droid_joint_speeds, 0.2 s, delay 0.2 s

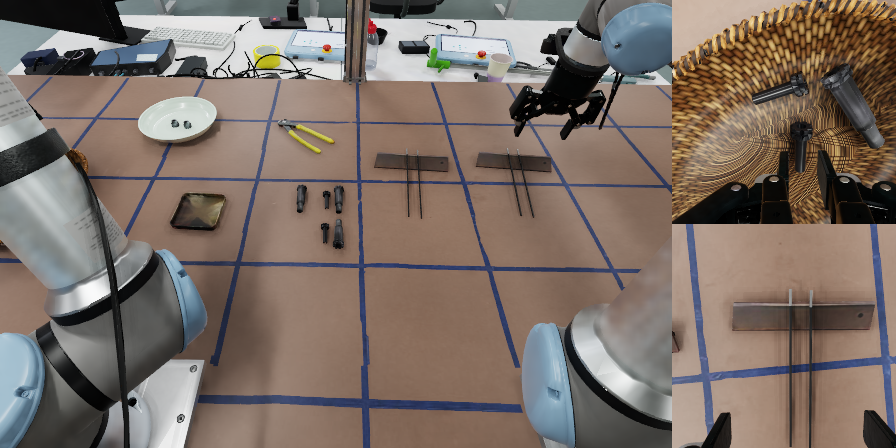R joints 76 -83 113 -128 -88 -9, 544 -362 143, 12 -1 -99, -9 -100 0, 89. L joints -43 -115 -105 -50 90 -13, 486 710 42, 0 0 -100, 87 -49 0, 24. Camera -90 41 591, 65 1 -76, 2 -100 1

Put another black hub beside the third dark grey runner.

[0.00, 0.00, 0.00, 0.00, 0.00, 0.00, 0.00, 0.00, -0.01, -0.01, 0.04, 0.00, 0.01, 0.92]
